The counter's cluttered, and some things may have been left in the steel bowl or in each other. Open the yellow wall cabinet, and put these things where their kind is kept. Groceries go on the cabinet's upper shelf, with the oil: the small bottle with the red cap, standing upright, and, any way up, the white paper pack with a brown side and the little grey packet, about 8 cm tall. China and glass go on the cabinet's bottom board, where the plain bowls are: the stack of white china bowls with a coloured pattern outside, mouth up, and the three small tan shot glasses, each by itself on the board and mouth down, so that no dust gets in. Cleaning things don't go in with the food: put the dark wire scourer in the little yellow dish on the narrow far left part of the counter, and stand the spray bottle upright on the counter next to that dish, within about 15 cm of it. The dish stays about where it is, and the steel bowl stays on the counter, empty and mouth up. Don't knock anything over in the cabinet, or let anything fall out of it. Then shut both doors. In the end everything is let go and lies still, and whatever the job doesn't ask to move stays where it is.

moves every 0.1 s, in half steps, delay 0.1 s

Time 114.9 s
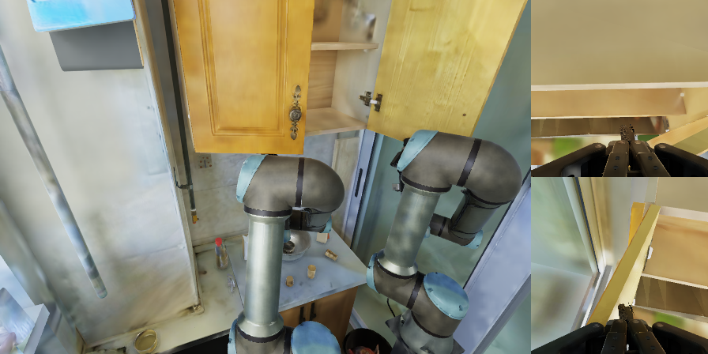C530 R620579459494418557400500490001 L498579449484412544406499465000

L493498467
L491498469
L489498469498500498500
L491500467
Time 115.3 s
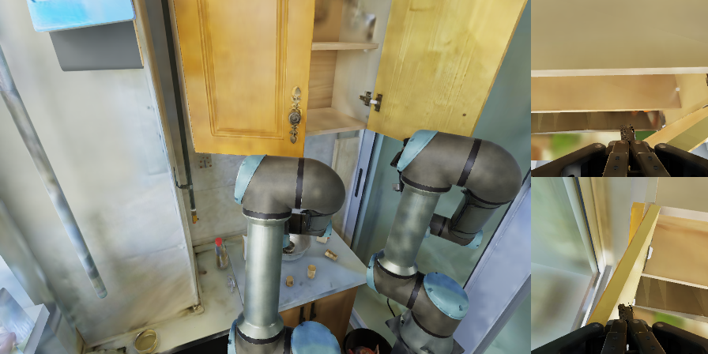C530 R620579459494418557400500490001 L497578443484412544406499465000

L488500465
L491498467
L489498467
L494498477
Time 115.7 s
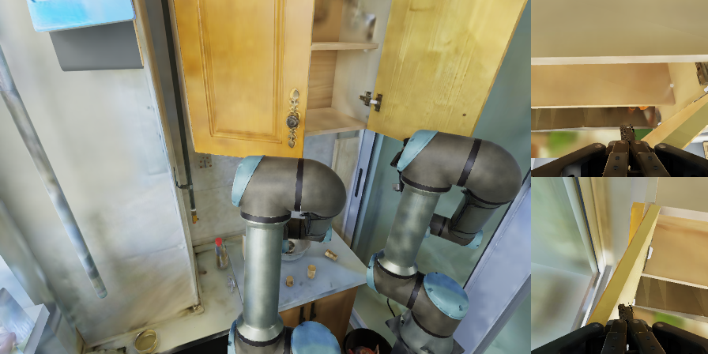C530 R620579459494418557400500490001 L495579437483412545406500465000

L490500479498500500500
L488498477
L483500472496500498500
L483498470
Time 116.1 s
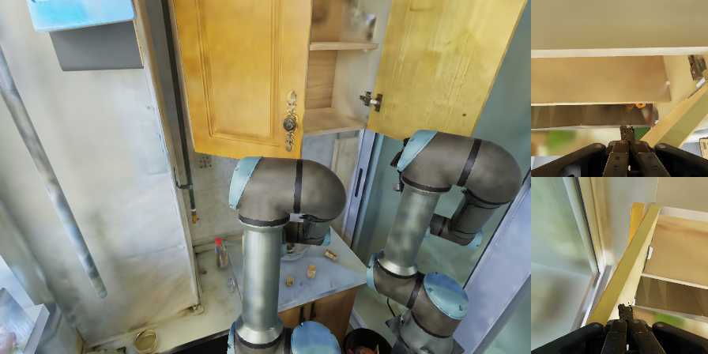C530 R620579459494418557400500490001 L493579433483413546406499465000

L481500470
L481500470498500498500
L483500472
L488498479
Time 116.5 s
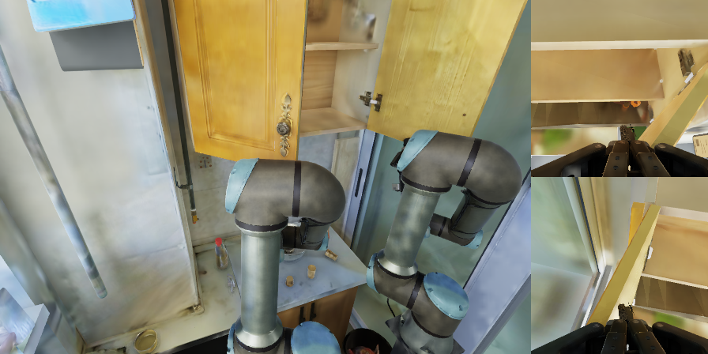C530 R620579459494418557400500490001 L490579428483414548406499465000

L486498481498500498500
L482500480
L478500476496500498500
L478500476
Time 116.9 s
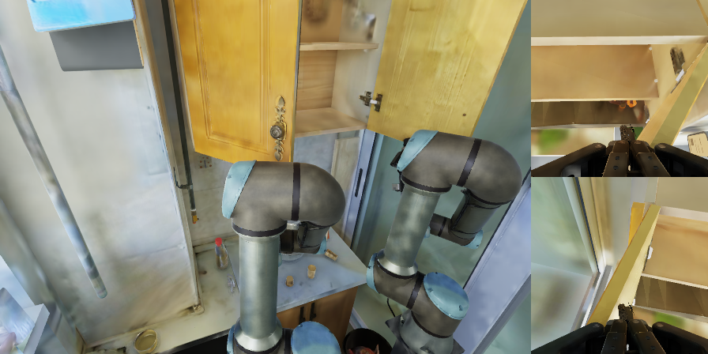C530 R620579459494418557400500490001 L487579424482415549406500465000

L478500476496500498500
L476500476
L478500476
L484500481
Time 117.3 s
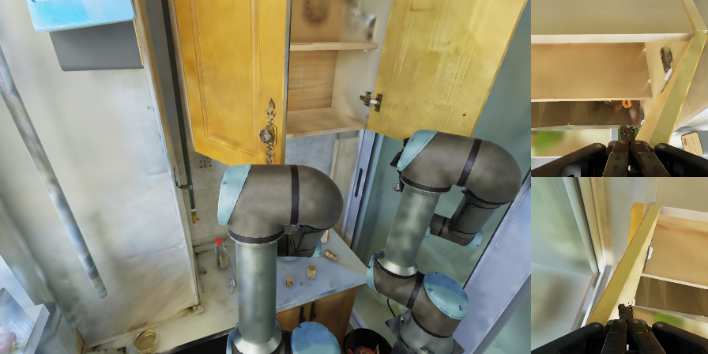C530 R620579459494418557400500490001 L482579420481416551406500465000

L482500484498500500500
L478500484496500498500
L472500481
L474500482496500498500
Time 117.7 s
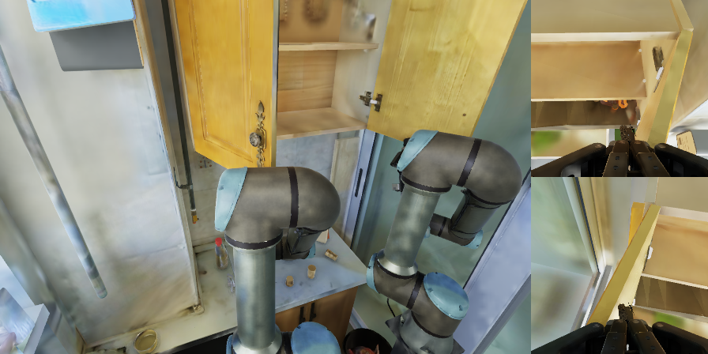C530 R620579459494418557400500490001 L479579417481417553406500465000

L472500483
L474500482496500498500
L472500481
L474500482
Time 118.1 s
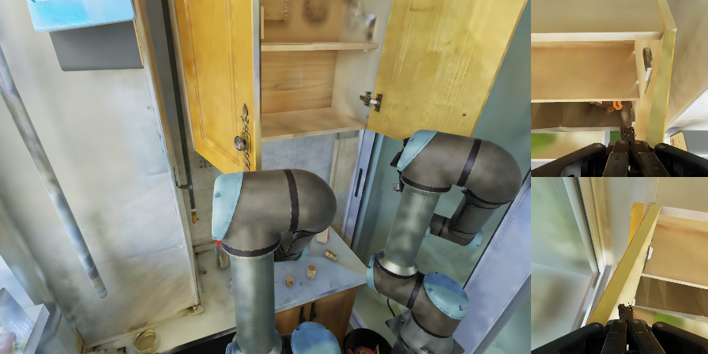C530 R620579459494418557400500490001 L474579414480419555406500465000

L472498481
L474498482
L474500480
L476500484
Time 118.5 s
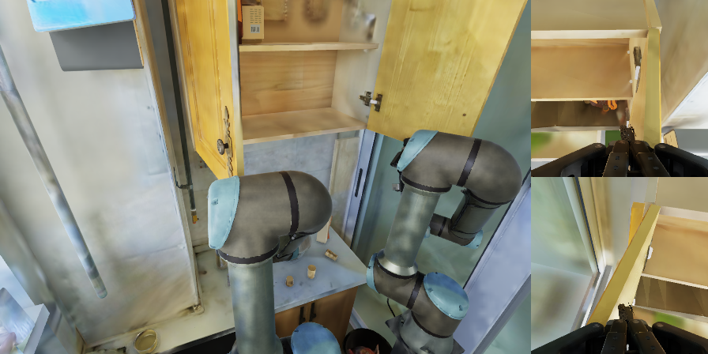C530 R620579459494418557400500490001 L469579411480419555406500465000

L476500484
L479498486
L481500488
L489500493
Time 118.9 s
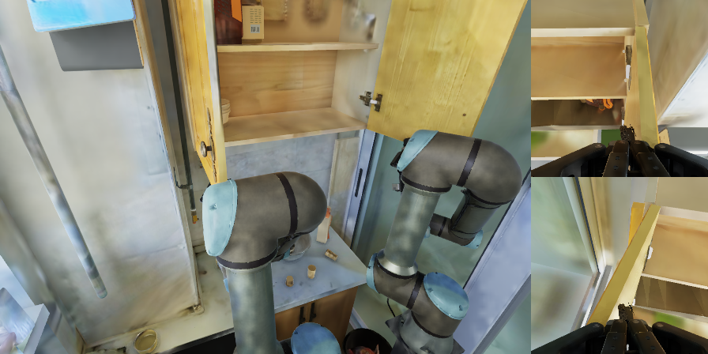C530 R620579459494418557400500490001 L464579408480419555406500465000

L489500495
L487500493
L483500494
L485500493
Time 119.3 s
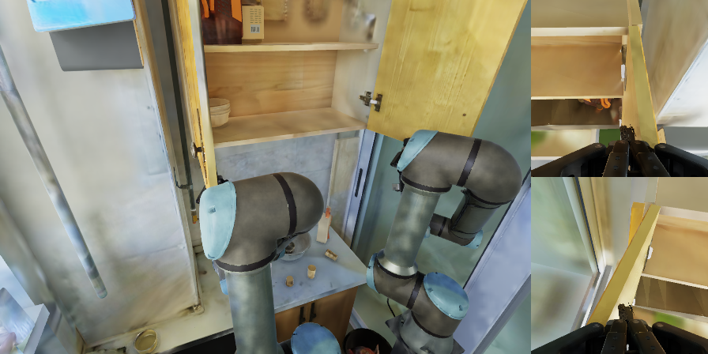C530 R620579459494418557400500490001 L462579406480419555406500465000

L487500495
L489500495
L490500497
L492498497
